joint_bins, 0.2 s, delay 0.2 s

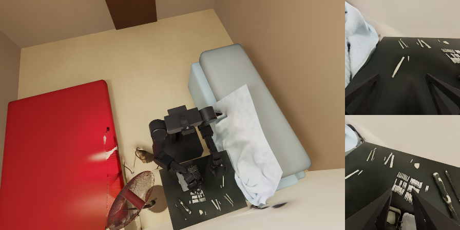R joints -24 6 37 -95 -15 -19 59, 513 -20 101, 74 28 -61, 33 -94 -3, 42. L joints -5 -5 0 104 5 0 -31, 440 224 53, 93 -1 -37, -1 -100 -1, 99. Camera 384 -202 1591, -37 11 -92, 30 96 0

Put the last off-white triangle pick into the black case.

117 125 125 145 124 131 128 107 128 128 128 128 128 128 128 252
